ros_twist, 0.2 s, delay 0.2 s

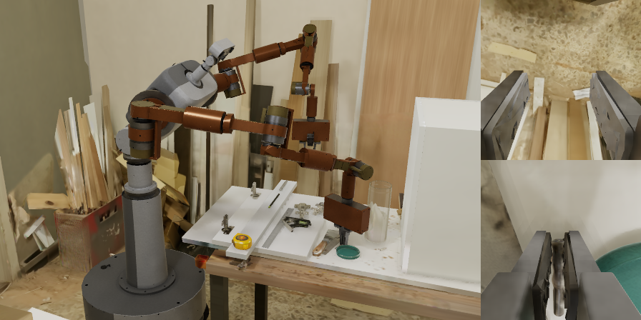R 872 -176 12, 0 0 -100, 86 -51 0, 5. L 660 313 142, 0 0 -100, -98 -20 0, 29. Base. Camera 998 -1765 877, -28 90 -34, 95 30 0

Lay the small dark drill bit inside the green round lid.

right_twist: {linear: {x: -0.002, y: 0.003, z: 0.051}, angular: {x: 0.00, y: 0.00, z: 0.00}}
right_gripper: {position: 0.002}
left_twist: {linear: {x: 0.000, y: 0.000, z: 0.000}, angular: {x: 0.00, y: 0.00, z: 0.00}}
left_gripper: {position: 0.028}
cmd_vel: {linear: {x: 0.000, y: 0.000}, angular: {z: 0.00}}
